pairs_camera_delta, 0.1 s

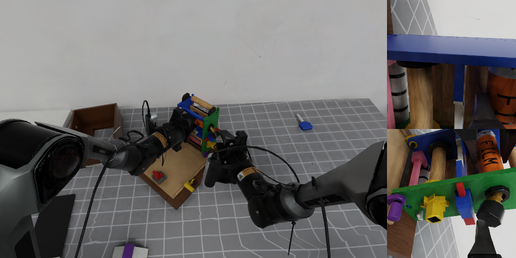R 79 29 587, -30 -57 76, 18 -82 -54, 37. L 0 -27 643, 65 -45 61, 9 -76 -65, 28. Camera 597, -3 -66 -75

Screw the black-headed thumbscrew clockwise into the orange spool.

R: position x=-3 y=-4 z=+0 rotation rx=+0.8 ry=+0.2 rz=+0.1 grip=-1 | L: position x=+0 y=+0 z=+0 rotation rx=+0.0 ry=+0.1 rz=+0.0 grip=-28
